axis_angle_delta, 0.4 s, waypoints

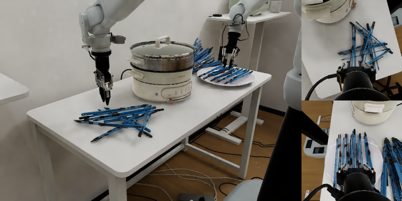R 491 -379 59, -7 35 -93, 100 -2 -8, 27. L 603 372 78, -3 1 -100, -95 31 3, 37. Camera -132 948 483, 61 -69 -40, -75 -66 0

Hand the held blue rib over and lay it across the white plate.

right position: 0.0 -0.9 -1.1; rotation: -0.86 0.49 -0.12 0.2; gripper: 0.0
left position: 0.5 0.8 -1.0; rotation: 0.50 0.57 -0.64 1.0; gripper: 3.8
